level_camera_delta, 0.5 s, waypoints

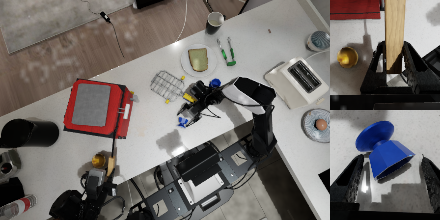R 99 841 100, -65 55 -52, -63 0 78, 68. L -203 624 -117, 11 77 63, 99 -1 -16, 20. Camera 865, 0 98 18, 100 0 0

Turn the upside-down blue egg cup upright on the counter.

R500502502500446500501 L500500500500500500480
